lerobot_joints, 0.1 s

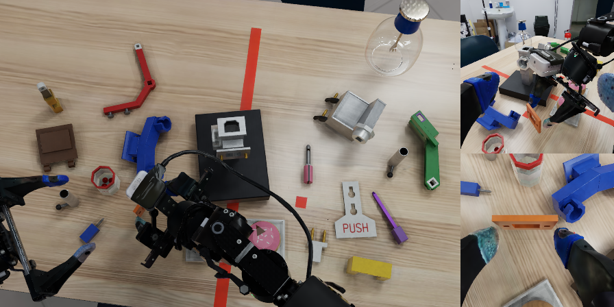R joints 16 5 -57 73 12 11 -32, 240 124 63, 30 63 -71, 90 -43 0, 50. L joints 25 -66 26 78 -16 -29 -74, 187 192 213, 54 -84 6, -84 -54 0, 91. Camera 60 -25 895, 32 4 -95, 12 -99 0
{"right_j1.pos": 15.6, "right_j2.pos": 5.4, "right_j3.pos": -57.4, "right_j4.pos": 73.4, "right_j5.pos": 11.9, "right_j6.pos": 11.1, "right_j7.pos": -32.4, "right_grip.pos": 55, "left_j1.pos": 24.8, "left_j2.pos": -65.7, "left_j3.pos": 25.8, "left_j4.pos": 77.8, "left_j5.pos": -15.7, "left_j6.pos": -29.1, "left_j7.pos": -74.0, "left_grip.pos": 100}

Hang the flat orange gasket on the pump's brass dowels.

{"right_j1.pos": 10.8, "right_j2.pos": 7.6, "right_j3.pos": -54.4, "right_j4.pos": 80.8, "right_j5.pos": 11.2, "right_j6.pos": 2.0, "right_j7.pos": -35.8, "right_grip.pos": 41, "left_j1.pos": 24.8, "left_j2.pos": -65.7, "left_j3.pos": 25.8, "left_j4.pos": 77.8, "left_j5.pos": -15.7, "left_j6.pos": -29.1, "left_j7.pos": -74.0, "left_grip.pos": 100}
